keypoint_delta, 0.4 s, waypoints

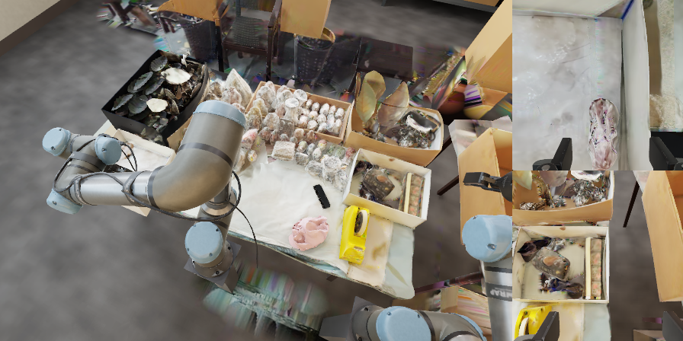R 597 633 322, 19 88 44, 93 -2 -37, 87. L -485 896 505, 21 96 20, 93 -13 -35, 68. Camera 1067, 0 86 51, 100 0 0

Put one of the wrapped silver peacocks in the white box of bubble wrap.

L611509568497503513484498505
